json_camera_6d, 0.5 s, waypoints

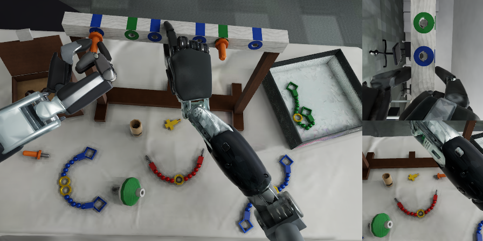R -28 -164 537, -31 -88 37, 7 -41 -91, 32, tips 9 13 127, 9 76 144, -2 35 87, -18 32 83, -36 29 82. L -155 -138 502, 12 -94 33, 91 23 34, 10, tips -8 17 126, -4 60 142, 4 34 85, 21 31 80, 37 31 78. Camera 757, 7 -40 -91
{"right": {"position": [-0.028, -0.164, 0.537], "rotation": [-0.947, 0.259, -0.191, 0.072, -0.409, -0.910], "gripper": 0.032, "thumb": [0.009, 0.013, 0.127], "index": [0.009, 0.076, 0.144], "middle": [-0.002, 0.035, 0.087], "ring": [-0.018, 0.032, 0.083], "little": [-0.036, 0.029, 0.082]}, "left": {"position": [-0.155, -0.138, 0.502], "rotation": [0.395, -0.259, -0.881, 0.911, 0.233, 0.340], "gripper": 0.010, "thumb": [-0.008, 0.017, 0.126], "index": [-0.004, 0.060, 0.142], "middle": [0.004, 0.034, 0.085], "ring": [0.021, 0.031, 0.080], "little": [0.037, 0.031, 0.078]}}

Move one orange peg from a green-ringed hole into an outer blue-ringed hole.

{"right": {"position": [-0.028, -0.164, 0.537], "rotation": [-0.947, 0.259, -0.191, 0.072, -0.408, -0.910], "gripper": 0.014, "thumb": [0.009, 0.013, 0.127], "index": [0.009, 0.075, 0.144], "middle": [-0.002, 0.035, 0.087], "ring": [-0.018, 0.032, 0.083], "little": [-0.036, 0.029, 0.082]}, "left": {"position": [-0.155, -0.138, 0.503], "rotation": [0.250, -0.288, -0.925, 0.965, 0.159, 0.211], "gripper": 0.000, "thumb": [-0.008, 0.017, 0.126], "index": [-0.004, 0.060, 0.142], "middle": [0.004, 0.034, 0.085], "ring": [0.021, 0.031, 0.080], "little": [0.037, 0.031, 0.078]}}
